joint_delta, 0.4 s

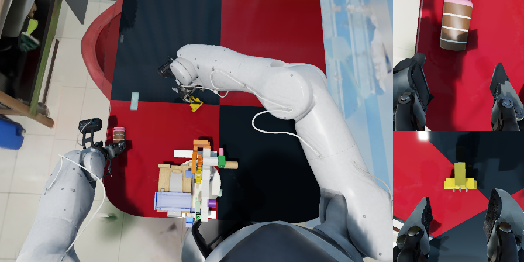R joints 20 -74 -60 -56 55 11 52, 541 -238 94, 5 1 -100, 11 -99 0, 61. L joints -23 -83 65 -67 -57 -6 -22, 559 108 101, 29 -27 -92, -47 -88 11, 68. Camera 253 -33 994, 17 -14 -97, -64 -77 0

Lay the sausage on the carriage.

R500500500499501500500499 L522496495516567490544499
